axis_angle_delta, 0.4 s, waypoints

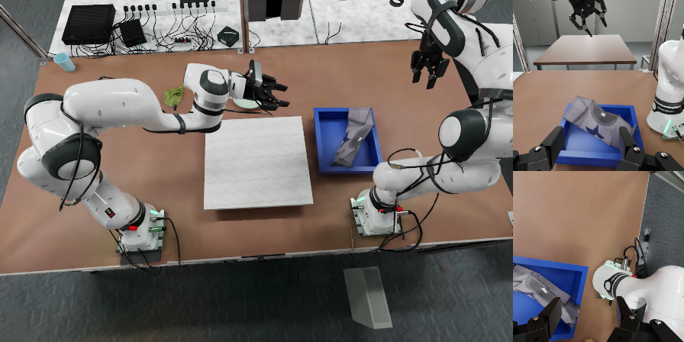R 310 -604 448, -50 -10 -86, -84 -17 51, 64. L 313 -118 415, -1 -93 -37, -100 1 -1, 64. Camera -286 29 1193, 38 -2 -93, -7 -100 0

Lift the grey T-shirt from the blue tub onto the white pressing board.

right position: 1.4 -2.2 -9.6; rotation: 0.27 -0.02 -0.96 31.2; gripper: 6.4
left position: 0.0 0.0 0.0
